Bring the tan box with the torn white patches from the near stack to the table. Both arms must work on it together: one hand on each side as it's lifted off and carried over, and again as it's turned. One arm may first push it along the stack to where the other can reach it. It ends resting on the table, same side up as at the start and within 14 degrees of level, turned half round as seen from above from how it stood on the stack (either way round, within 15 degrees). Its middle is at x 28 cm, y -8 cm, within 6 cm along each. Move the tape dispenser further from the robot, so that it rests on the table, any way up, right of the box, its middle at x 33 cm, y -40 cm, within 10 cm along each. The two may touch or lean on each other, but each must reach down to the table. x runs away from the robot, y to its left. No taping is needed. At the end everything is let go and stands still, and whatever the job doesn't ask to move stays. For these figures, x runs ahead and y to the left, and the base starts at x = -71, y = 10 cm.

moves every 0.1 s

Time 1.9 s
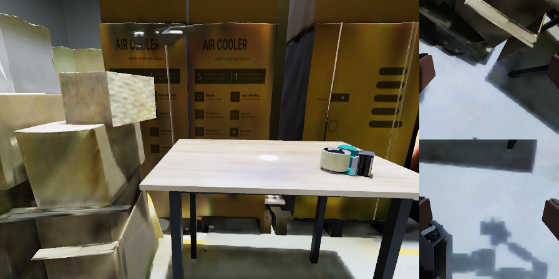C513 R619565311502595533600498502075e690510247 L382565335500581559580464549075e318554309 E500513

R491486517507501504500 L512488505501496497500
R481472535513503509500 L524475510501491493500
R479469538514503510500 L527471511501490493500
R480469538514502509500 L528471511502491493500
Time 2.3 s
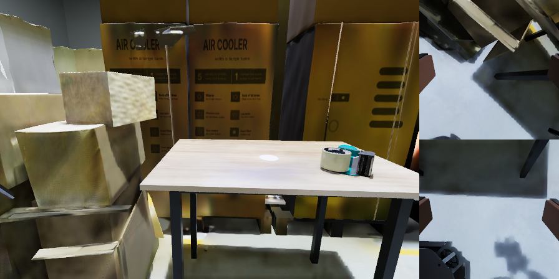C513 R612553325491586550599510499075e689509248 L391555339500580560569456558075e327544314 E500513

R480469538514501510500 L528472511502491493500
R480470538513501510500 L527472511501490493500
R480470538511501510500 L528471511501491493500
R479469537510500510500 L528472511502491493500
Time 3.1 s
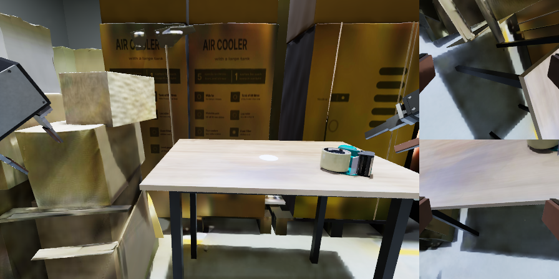C513 R593525360468560573591541507075e683506260 L415530349499578563536442573075e351521319 E500513

R479471538504497509500 L527471511502490493500
R479471538502497510500 L528472510502491493500
R479471538499498510500 L528472510501491492500
R479471538498498509500 L527472511501490493500
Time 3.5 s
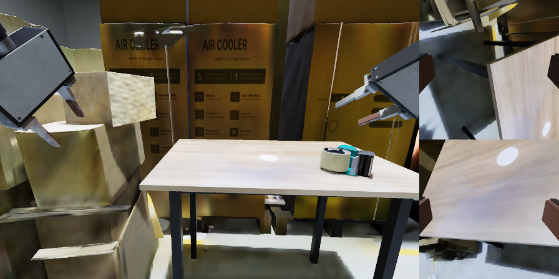C513 R584511377456552573584554511075e676503273 L428517354498577564518437576075e364511317 E500513

R478471537497497509500 L527472511501490493500
R478470537495497510500 L528472510502490493500
R478470538493498510500 L528472510502490493500
R477471538491498510500 L527472511501491493500
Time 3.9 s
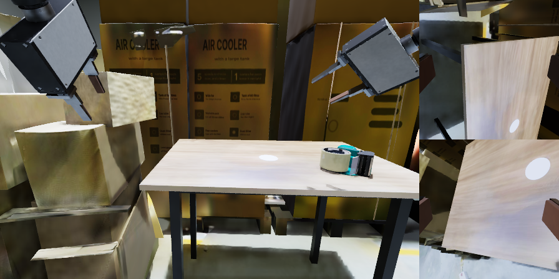C513 R575497394446551567574567509075e662502289 L440505359497576565498435576075e378501313 E500513

R477471538489498510500 L527472511501490493500
R477471538489498510500 L528472510502490493500
R476471537488498510500 L527472509502491493500
R480469532490500508500 L526473509501491493500
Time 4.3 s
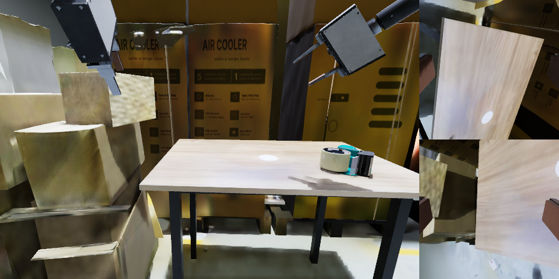C513 R568484411437553557563578497075e633499307 L451493364496575566480434573074e393494307 E500513

R482485520492499506500 L515486505501495496500
R484491513493499504500 L509489503500497498500
R490488514496502505500 L510487505500496497500
R491490509496499502500 L507491502
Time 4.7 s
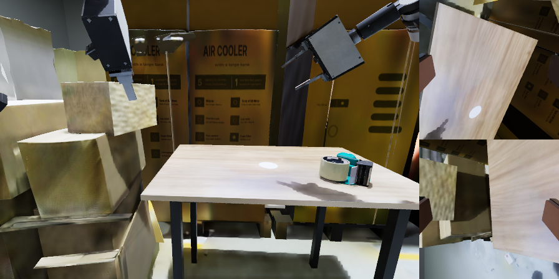C513 R561490417433553553557582490075e610504314 L455499366495574567472435571075e396497308 E500513

R495492508496500503500 L506492502500498499500
R496491507495499501500 L504493503
R495491508496500502500 L506492503501498499500
R497492508496499501500 L504493502
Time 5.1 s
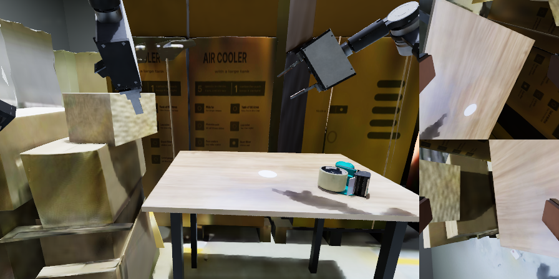C513 R558496421432554550554583485075e608507317 L456505368495574567469435569075e394499313 E500513

R496491508495498501500 L505492502500498498500
R493488511496501504500 L509489504500497497500
R495491508495499501500 L506492502
R495492507496500502500 L505492502500498499500
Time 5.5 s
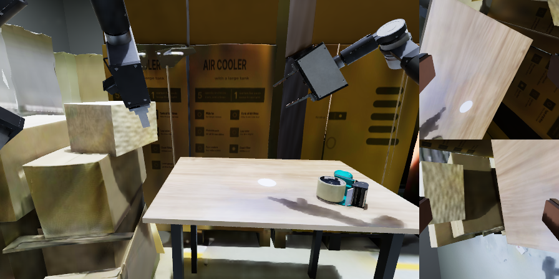C513 R559503423430553548551584480075e610510319 L461512368495574567465436568075e396503316 E500513

R497491507495499501500 L504494502
R496491507496500502500 L505493502500499499500
R497492506496499501500 L504493502
R496492507495498501500 L505493502500498499500
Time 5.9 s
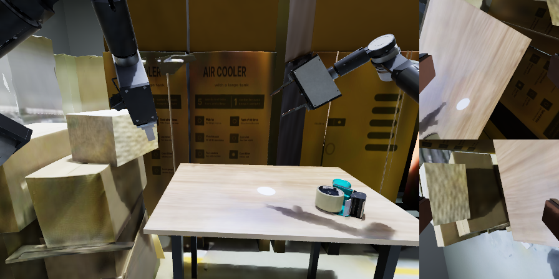C514 R559512425428554544549584477075e613516321 L465521366493574567462436567075e399509315 E500513

R494489510496501504500 L508490504500497498500
R496491507495499501500 L505493502
R496492506496500501500 L504493502501498499500
R497492506496499500500 L503494502
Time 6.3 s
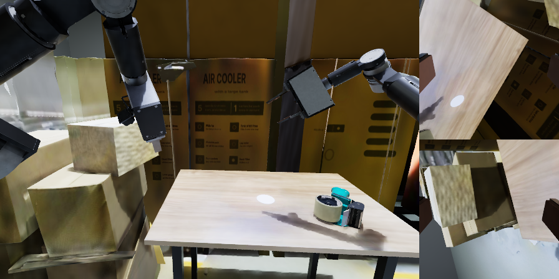C513 R556515425427554542546584471075e611515320 L466524365493574567459437565075e397508318 E500513

R496492507496500501500 L505493501500499499500
R497492506496499501500 L504494502
R496492507495498501500 L504494502500499499500
R494490509496501503500 L507491503500497498500
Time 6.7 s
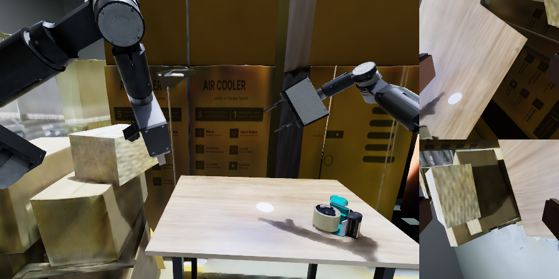C514 R556526432426554540543584467075e613521327 L470535370493574567456437564075e399515324 E500513

R496491506496499501500 L505493502
R497491507495498501500e505485509 L504494501500499499500
R495490509496501503500e504487510 L506492503500498498500e501480504
R496491506495498501500 L504494502e499480504
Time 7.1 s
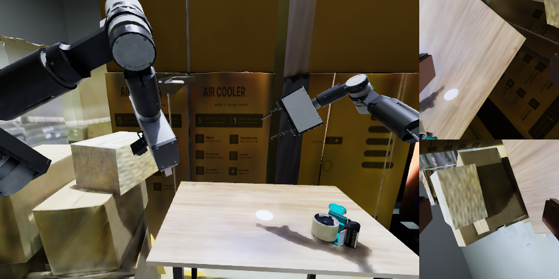C513 R555534435425554539540584463075e614527329 L472543370493574567452439563075e401519325 E500513

R497492506495497501500 L503494501500499499500
R495489508496500503500e500489511 L506492502500498499500
R496491506496498501500 L504494502
R497492506495498500500e496488510 L503494501501499499500
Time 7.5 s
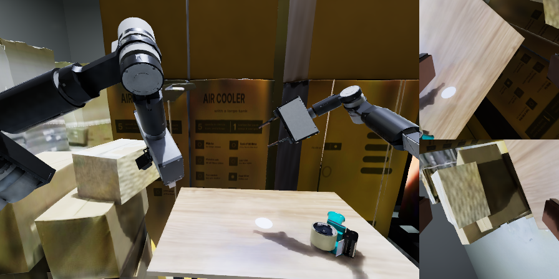C512 R554539437425554537538582458075e613528330 L474548372494574567451439562075e400520331 E500513

R495489509494499502500 L505492502501498498500
R496491506496498502500 L503495502
R498494502498498501500 L501498500
R499496501 L500498500
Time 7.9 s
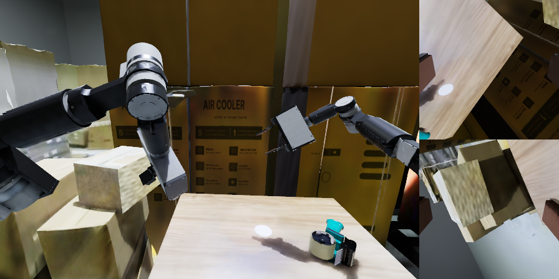C513 R549550439423554534537581455075e610537334 L472560372493573568449439561075e398528331 E500513

R500497500e498506499 L500497500e502504495
Re498509498 Le502506494
Re498504496 Le501503493
Re498502495 Le501504493
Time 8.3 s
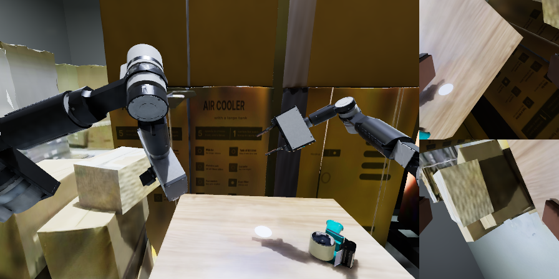C513 R549551439423554534537581455075e609539334 L472561372493573568449439561075e398529331 E500513

Re498502496 Le501504494
Re498503496 Le501504493
Re498502496 Le501503493
Re498502495 Le501503493
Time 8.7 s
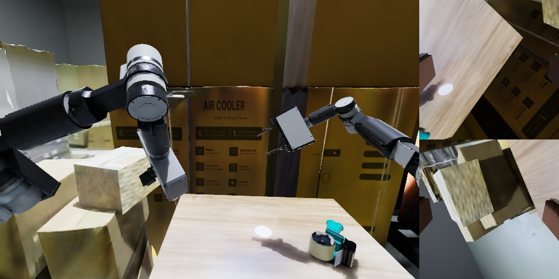C513 R549551439423554534538581455075e609540335 L472561372493573568449439561075e398530332 E500513

B505499504
B510499509
B515498513
B518497515
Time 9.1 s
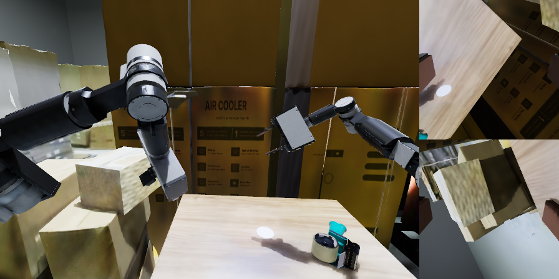C513 R549551439423554533538581455075e609540336 L471561372493573568448439560075e398530332 E500513

B520497516
B520497517
B520497517
B520496518
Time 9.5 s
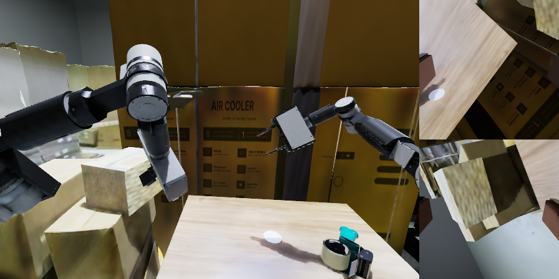C513 R553550438423554533538581455075e613540334 L476561371493573568449439561075e402530331 E500513

B520496518
B521496518
B521496518
B521496518
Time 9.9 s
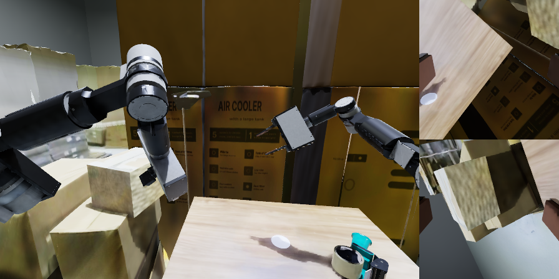C513 R548549440423554533538581455075e609539336 L471560373493573568449439561075e397529332 E500513

B521496518
B520496518
B520496518
B520496518
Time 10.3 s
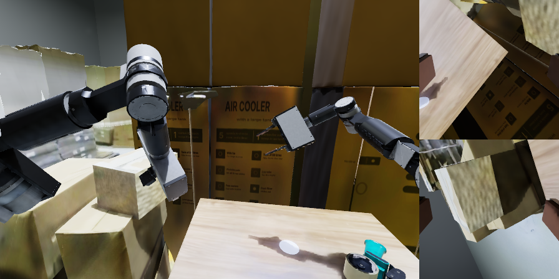C513 R548548440423554533538581455075e608537336 L470558372493573568448439560075e397527332 E500513

B520496518
B521496518
B521496518
B521497518
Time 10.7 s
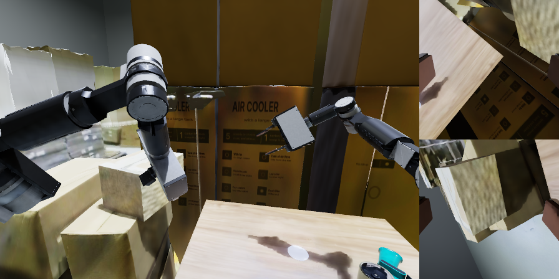C513 R549551437423554533538581455075e610540334 L472561370493573568448439560075e398530330 E500513

B520497518
B520497517
B520497518
B520497518
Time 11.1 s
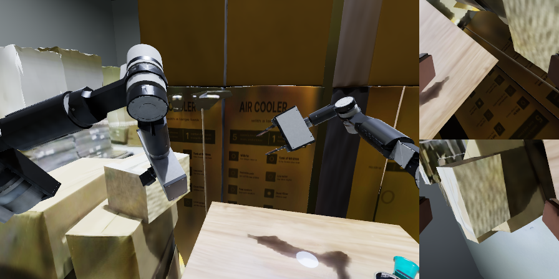C513 R552546438423554533538581455075e612536334 L474557370493573568449439561075e401526330 E500513

B521497518
B521497518
B521497518
B521498518
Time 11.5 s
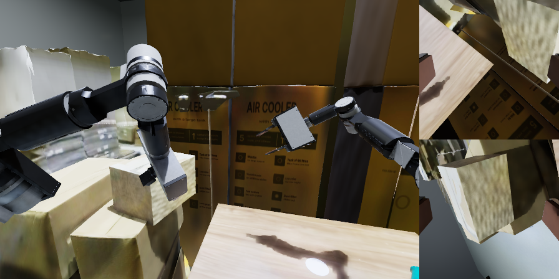C513 R552546441423554533538581456075e613536338 L475557373492573567448439560075e402526332 E500513

B521498518
B520498518
B520499518
B520499517
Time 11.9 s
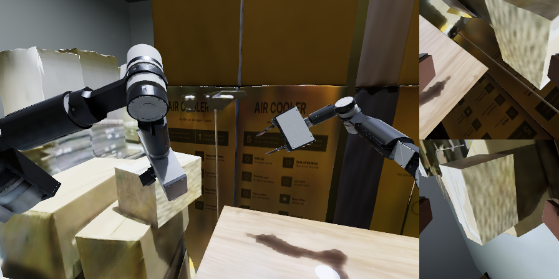C513 R550549441423554533538581456075e611538338 L473560374492573567448439560075e400528333 E500513

B521499518
B521499518
B521499518
B521499518
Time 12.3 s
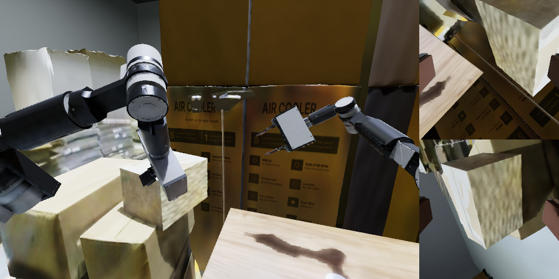C514 R552557441423554533538581455075e612547337 L474568374493573568448439560075e401537333 E500513

B521499518
B521499518
B521499518
B521499518
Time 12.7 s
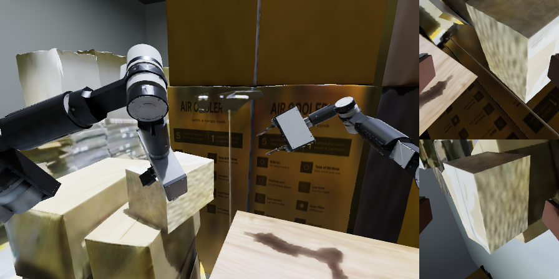C513 R551550439423554533538581455075e611539335 L473560372493573568448439560075e400529332 E500513

B521498518
B521498518
B521498517
B521499518
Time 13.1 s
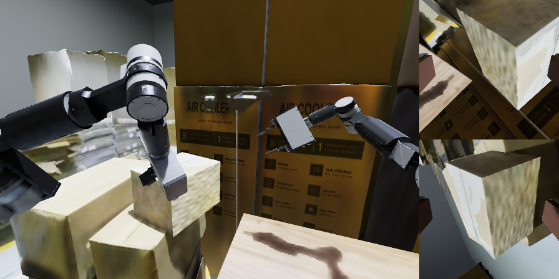C513 R551552438423554533538581456075e612541334 L474562370492573567448439560075e400531330 E500513

B521499518
B521499518
B521499518
B521499518
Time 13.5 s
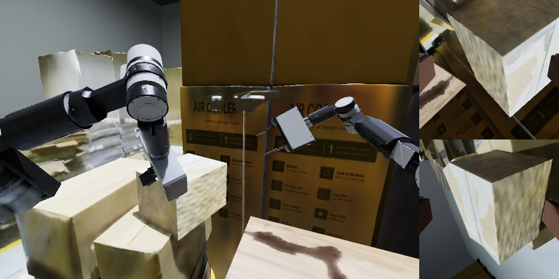C513 R550547443423554533538581455075e610536339 L472557376493573568448439560075e399526335 E500513

B521499518
B521498518
B521498518
B521498518
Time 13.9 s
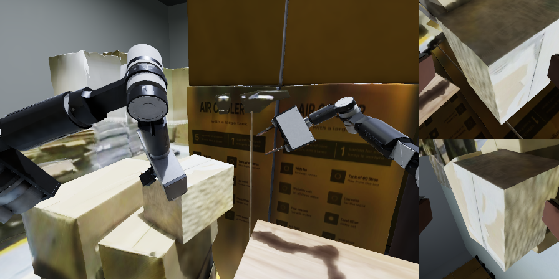C514 R548551442422554532538581456075e609541339 L471562374492573567448439560075e398531333 E500513

B521499518
B521499518
B521499518
B521498518
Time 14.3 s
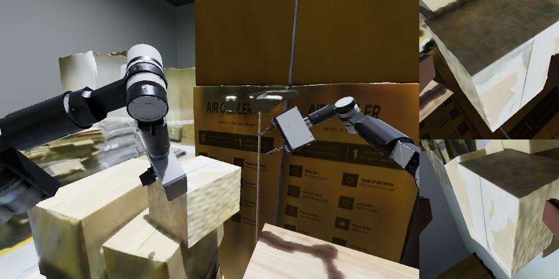C513 R550546440423554533538581455075e610535336 L472556373493573568449439561075e398525333 E500513

B521498518
B521498518
B521498517
B521499517
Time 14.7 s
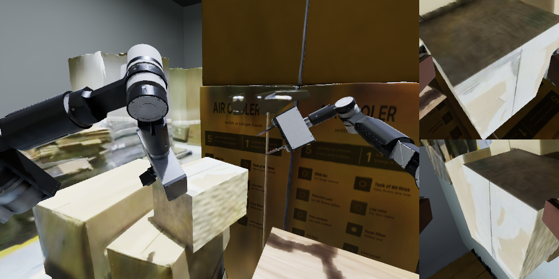C513 R550549439423554533538581455075e610538335 L472559372493573568448439560075e399528331 E500513

B521499518
B521499518
B521498518
B521498518
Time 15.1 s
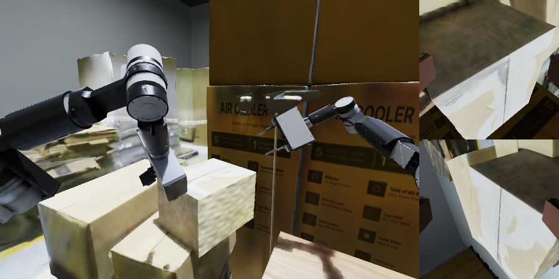C514 R549552439422554532538581456075e611541335 L472562370492573567448439560075e399531329 E500513

B521498518
B521498518
B521498518
B521498518
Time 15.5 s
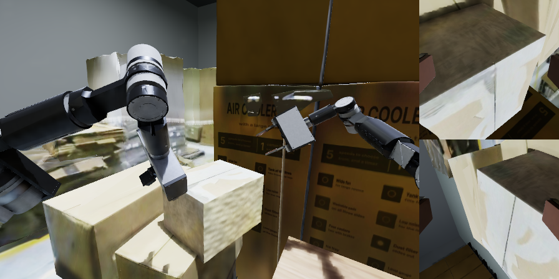C514 R551551441423554533538581455075e611541337 L473562374493573568449439561075e400531334 E500513

B521498518
B516499513
B511500508
B507500505
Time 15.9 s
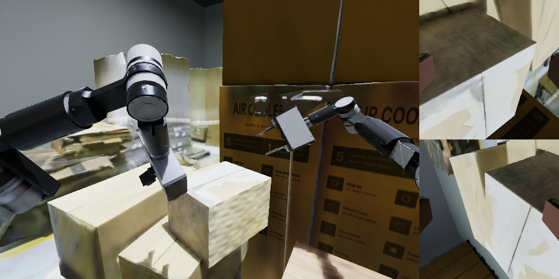C514 R549552439422554532539581456075e612542337 L473563370491573567447439559075e400531329 E500513

hold
hold
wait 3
R499508503e499509503
R497530508e498532509
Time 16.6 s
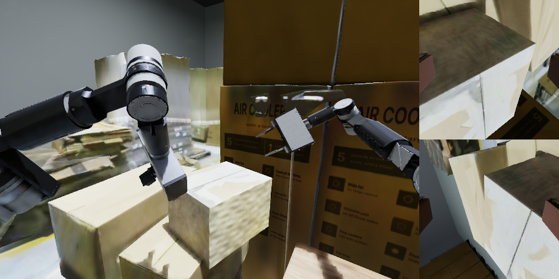C514 R549556440422554532538581456075e611547337 L473563370491573567447439560075e400531329 E500513

R494555510499501499500e496559514
R492573506498501498500e494576512
R489576499498499499500e493577506
R489565493e494565500
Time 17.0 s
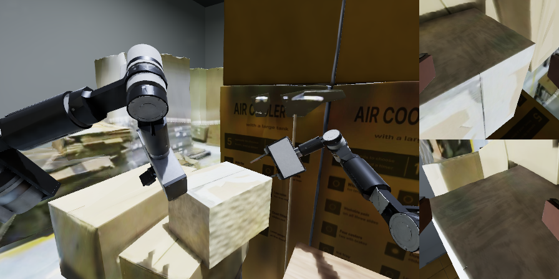C513 R543586443424556534538580453075e604576341 L469564374494573568450439561075e395533336 E500513

R492540493e497543498
R497516497e499513499
R500503499
hold
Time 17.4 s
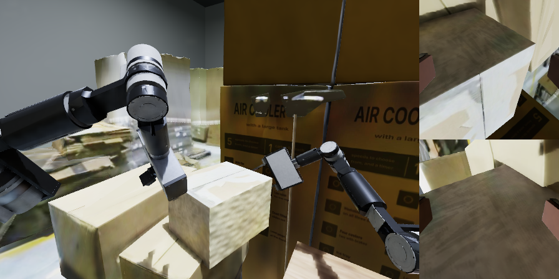C513 R542593442424556534538580453075e603587340 L469564374494573568450439561075e394533336 E500513

hold
hold
L501516508e497505503
L503555521500501499500e488517508
L501585525498501498500e482526512
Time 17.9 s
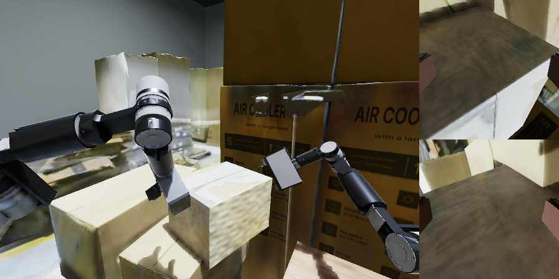C513 R542593442424556534538580453075e604587340 L470575379496573568450440562075e392537337 E500513

L496572516497501499500e486522509
L496530505e493509504
L498504501
hold
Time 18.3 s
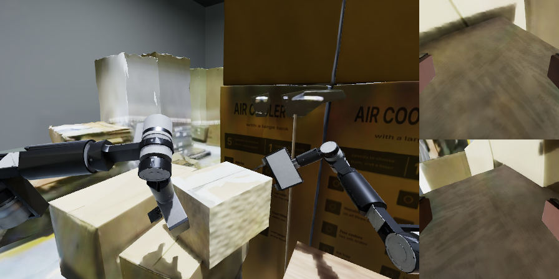C513 R542593442424556534538580453075e603587340 L470594383497575566450442564075e389542340 E500513

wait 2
R497499498499500500500 L503500502
R495499497 L505500504
R495499497 L505500505
R495500496 L505499505
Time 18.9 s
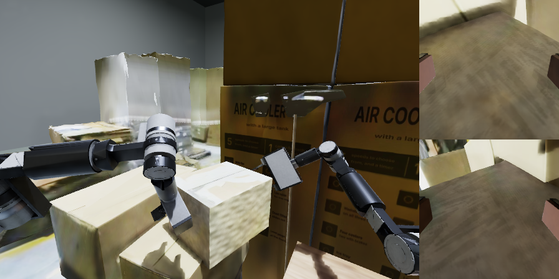C513 R540593440424556533538579452075e603588340 L472594385497575566450442564075e391542340 E500513

R495500497 L505499504
R496499497 L504500503
R497499497 L503500503500499499500
R497500498 L503500503
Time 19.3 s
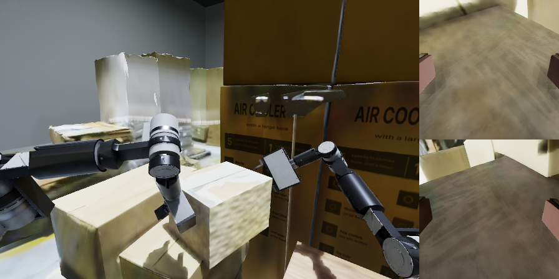C513 R539593439424556533538579452075e602589340 L473594386497575566449442563075e392543340 E500513

R497500498 L503499502
R497499498499500500500 L502499502
R497499498 L502500502
R497499498 L502500502
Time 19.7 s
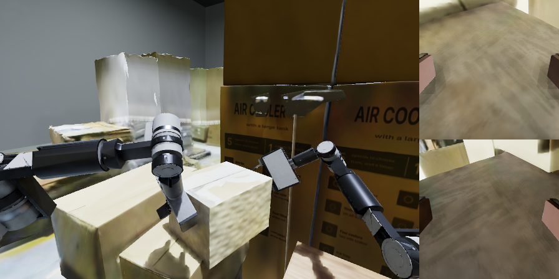C513 R538593438424556533538579452075e602590339 L474594387497575566448442563075e393543339 E500513

R498500498 L502500502
R498500499 L502499502
R498500499 L502499501
R498500498 L501500501
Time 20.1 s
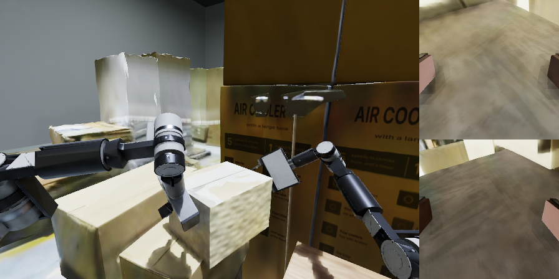C513 R537593438424556533538579452075e601590339 L475594388497575566448442563075e394543339 E500513

R498500498 L501500502
R498499499 L502500502
R498499499 L502499501
R498500498 L502499501
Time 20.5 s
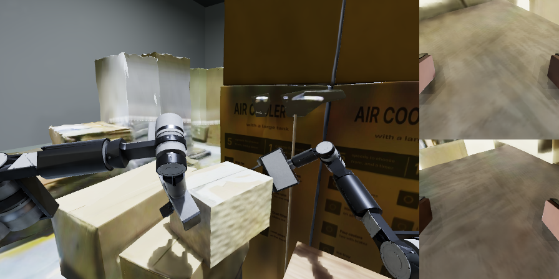C513 R536593437424556533538579452075e601591339 L476594388497575566448442563075e395543339 E500513

R498500498 L502500502
R498500499 L502500502
R498500499
hold
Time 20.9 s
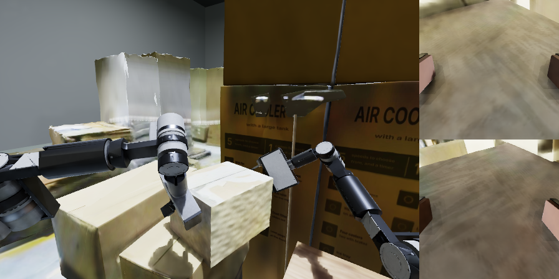C513 R536593437424556533538579452075e601592339 L476594389497575566448442563075e396543339 E500513

hold
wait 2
R499499499 L501499501
R498498499 L501498501
R498495499 L501495500
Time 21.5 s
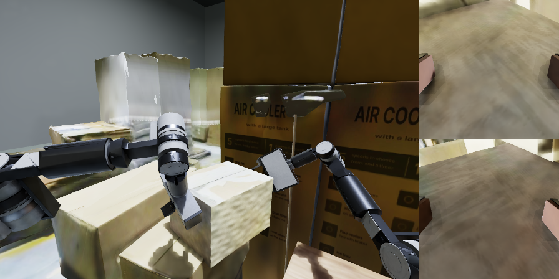C513 R536593437425557533538579452075e601591339 L476593389497575566448442563075e396542339 E500513

R498491499 L501491500
R499485499 L501485501
R499481499 L500481501
R498478499 L500479500
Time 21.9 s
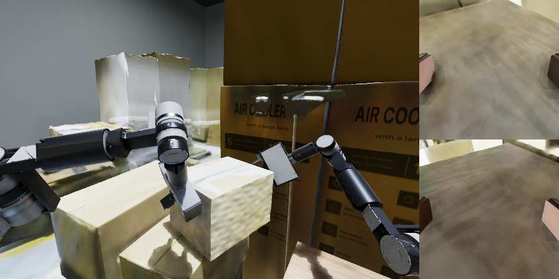C513 R536586437425557533538579452075e601587340 L476587389497575566449442563075e396540338 E500513

R498477499 L501478500
R499486499 L501487501
R499496499 L501496501
R498499499
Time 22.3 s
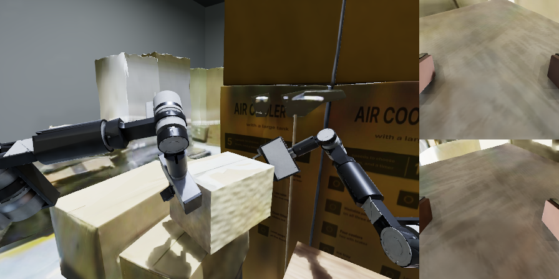C513 R536582437425557533538579452075e601583340 L476583389497575566449442563075e397537337 E500513

R498499499
R499499499
R499499499
R498499499
R498499499
R499499499 B501499494
R499499499 B500497488
R498499499 B499495484
R498498499 B498493480
R499498499 B497492479
